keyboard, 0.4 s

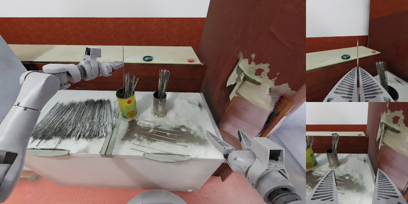R 285 430 289, 0 36 93, 100 0 0, 119. L -181 307 679, 51 23 83, 85 0 -53, 2. Base. Camera 715, 0 67 75, 100 0 0

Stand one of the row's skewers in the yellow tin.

L> a9 f58 s10 x2
